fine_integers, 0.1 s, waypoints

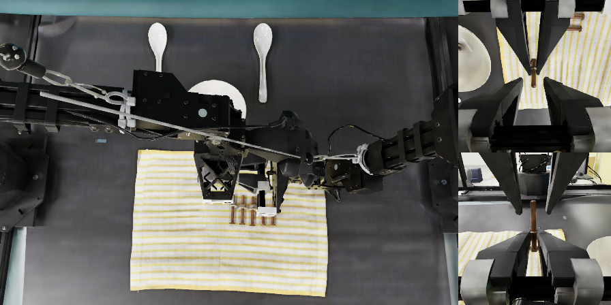R 3 25 95, 0 100 3, 100 0 -1, 4. L 4 32 134, -1 2 -100, -100 -1 1, 22. Camera -162 6 797, 27 1 -96, 2 -100 -1
262,2505,9495,-11860,-11815,-12188,423,355,3210,13429,-22267,22076,340,2169

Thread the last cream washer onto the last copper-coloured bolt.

296,2462,9427,-11891,-11804,-12142,0,357,3121,13510,-22295,22104,278,2189
